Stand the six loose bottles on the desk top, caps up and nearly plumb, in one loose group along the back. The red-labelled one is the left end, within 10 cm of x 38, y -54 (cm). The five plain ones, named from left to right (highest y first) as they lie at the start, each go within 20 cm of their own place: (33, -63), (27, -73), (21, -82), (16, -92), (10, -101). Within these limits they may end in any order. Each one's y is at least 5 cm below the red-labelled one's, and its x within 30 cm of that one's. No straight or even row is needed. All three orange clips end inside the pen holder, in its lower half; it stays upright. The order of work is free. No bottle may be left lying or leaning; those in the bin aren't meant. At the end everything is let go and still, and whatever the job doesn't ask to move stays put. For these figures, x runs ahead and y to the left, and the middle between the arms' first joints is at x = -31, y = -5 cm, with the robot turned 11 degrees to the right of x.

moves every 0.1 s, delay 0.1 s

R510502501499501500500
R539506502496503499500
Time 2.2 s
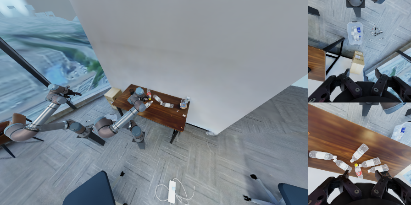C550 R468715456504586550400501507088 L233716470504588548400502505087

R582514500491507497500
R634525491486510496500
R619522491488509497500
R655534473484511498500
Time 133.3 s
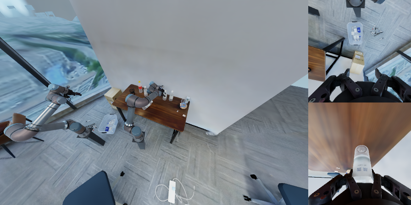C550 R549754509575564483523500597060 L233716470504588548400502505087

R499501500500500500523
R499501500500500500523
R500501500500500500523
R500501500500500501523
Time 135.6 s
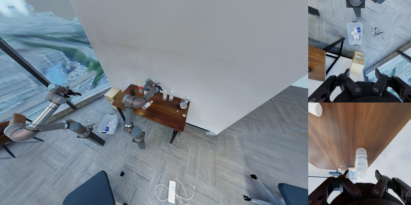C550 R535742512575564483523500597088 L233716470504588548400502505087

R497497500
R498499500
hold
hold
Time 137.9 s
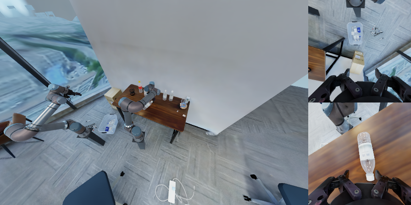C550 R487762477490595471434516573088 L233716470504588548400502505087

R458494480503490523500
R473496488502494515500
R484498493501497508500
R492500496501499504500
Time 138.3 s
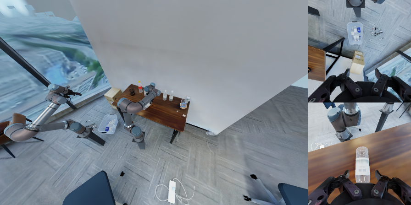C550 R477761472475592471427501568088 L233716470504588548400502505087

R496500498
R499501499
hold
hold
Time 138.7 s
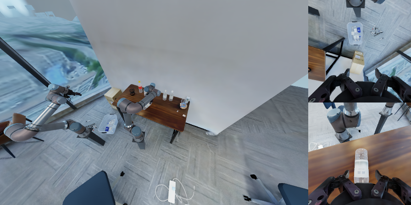C550 R476761472474592472427500568088 L233716470504588548400502505087

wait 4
R500506500
R500511500
R500515500
R500517500
R500518500
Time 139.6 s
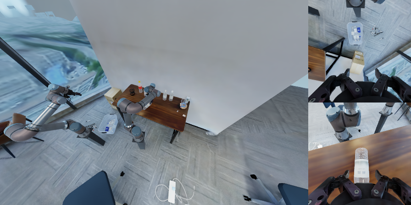C550 R476763472474592472427500568088 L233716470504588548400502505087

R500518500
R499514500
R499513500
R499512500
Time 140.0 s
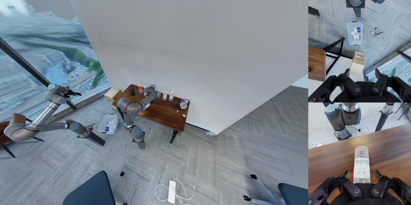C550 R476767472474592472427500568088 L233716470504588548400502505087

R500512500
R500511500
R500511500
R500510500
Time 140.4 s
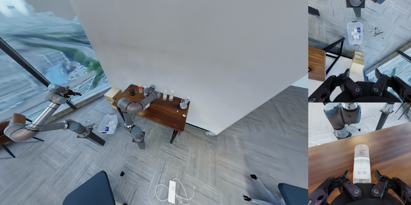C550 R476770472474592472427500568088 L233716470504588548400502505087

R500509500
R500508500
R500507500
R500507500
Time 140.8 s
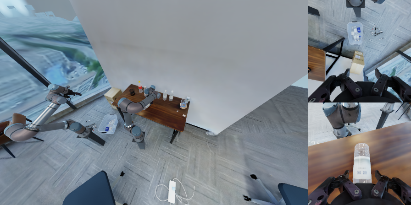C550 R476772472474592472427500568088 L233716470504588548400502505087

R499506500
R499506500
R499506500
R500505500
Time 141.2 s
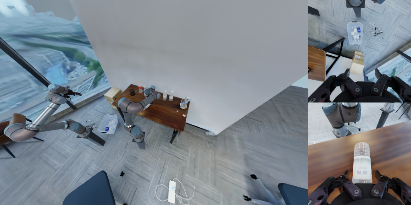C550 R476773472474592472427500568088 L233716470504588548400502505087

R500505500
R500505500
R500505500
R500505500
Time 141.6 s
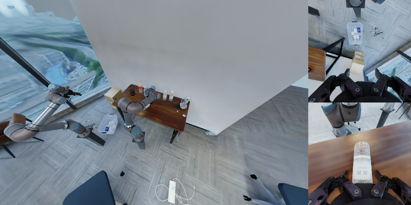C550 R476774472474592472427500568088 L233716470504588548400502505087

R499505500
R499505500
R499505500
R500504500499500500460
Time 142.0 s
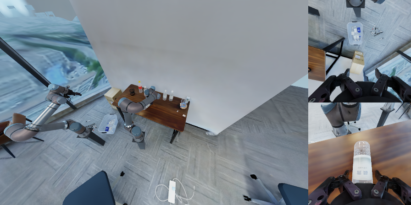C550 R476775472474592472427500568088 L233716470504588548400502505087

R500503500499500500460
R500502500499500500460
hold
R500500500500500500460
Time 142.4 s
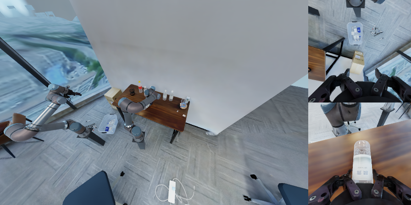C550 R476775472474592471427500568061 L233716470504588548400502505087

R499500500500500500460
R499500500500500500460
R499500500500500500460
hold
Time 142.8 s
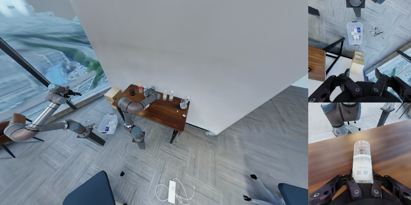C550 R476775472474592471427500568060 L233716470504588548400502505087

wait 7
R500492500
R500484500
R510472512506498497490
R520460525512497493490
R529456536517496489490
R536454544521496486490
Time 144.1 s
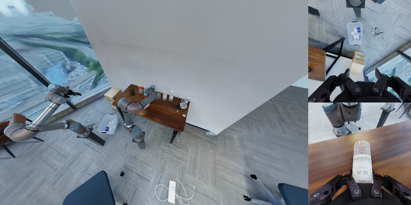C550 R480768477478595478425499566060 L233716470504588548400502505087

R537456546523495485490
R537458545524495484490
R534462542524495484490
R531465538525495484490
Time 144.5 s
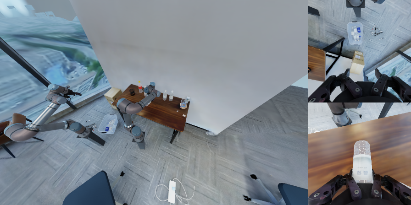C550 R488758488491600496422496563060 L233716470504588548400502505087

R526470532525495484490
R522475527525495484490
R518482523525495484490
R517487521524495484490
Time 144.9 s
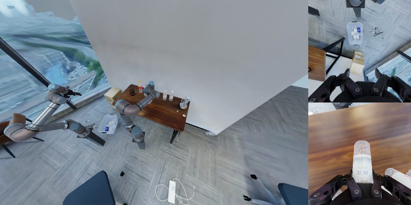C550 R494753494502599514420494559060 L233716470504588548400502505087

R516492520524495484490
R515495519524495484490
R515496519524495484490
R514497518525495484490
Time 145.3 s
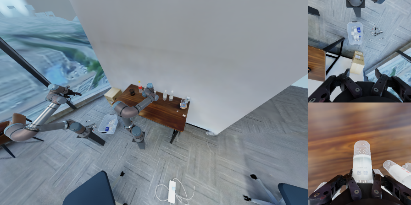C550 R498751500515592536416493554060 L233716470504588548400502505087

R514497518525495484490
R514496518525495484490
R514496518524495484490
R514496518524495484490
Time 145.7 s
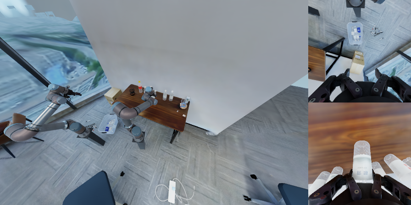C550 R501751504524582553413493549060 L233716470504588548400502505087

R511497513518496487490
R510498513518497488490
R510498512517497489490
R509498511515497490490
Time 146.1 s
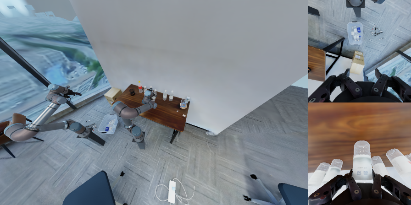C550 R504750508531567567411495545060 L233716470504588548400502505087

R509499511515497490490
R508499510514497490490
R508499510514497491490
R506499508512497492490
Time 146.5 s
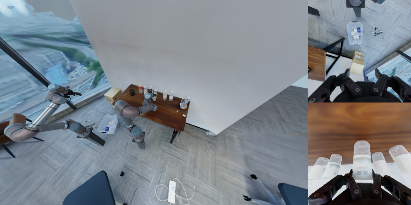C550 R506750511534556576410497543060 L233716470504588548400502505087

R506499508511497493490
R506499507510498493490
R506499507510498493490
R505499506509498494490
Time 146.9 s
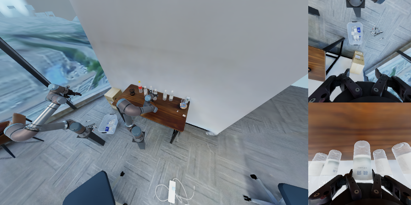C550 R508749513535547581409499541060 L233716470504588548400502505087

R505499506509498494490
R504499505507498495490
R503501503505499497490
R502503502503499498490
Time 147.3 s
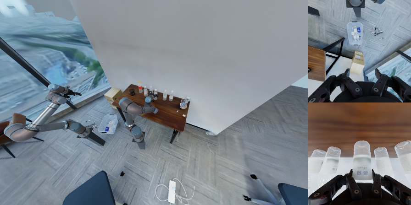C550 R509749514536541584408500539060 L233716470504588548400502505087

R501504501
R500504500
R500504500
R500504500
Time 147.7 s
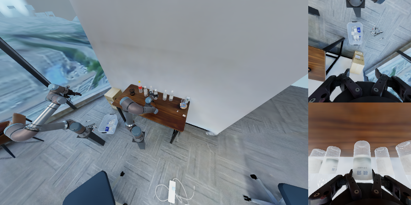C550 R509750514536539585408500539060 L233716470504588548400502505087

R500504500
R500505500
R500505500
R500505499
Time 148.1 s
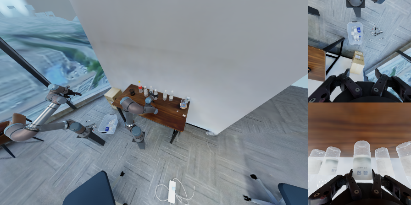C550 R509751514536539585408500539060 L233716470504588548400502505087

R500504499
R500504499
R500504500
R500503500
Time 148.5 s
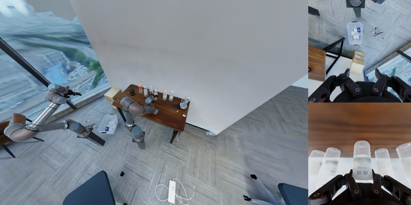C550 R509752514536539585408500539060 L233716470504588548400502505087

R500503500
hold
hold
hold
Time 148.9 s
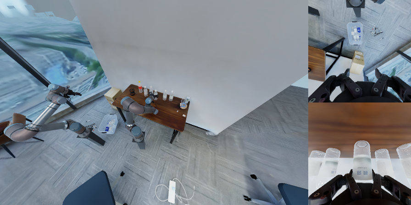C550 R509752514536539585408500539060 L233716470504588548400502505087

hold
R500501500500500500523
R500501500500500500523
R500501500500500500523
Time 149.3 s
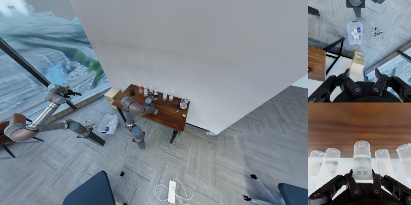C550 R509753514536539585408500539063 L233716470504588548400502505087

R500501500500500500523
R500500500500500500518
hold
hold
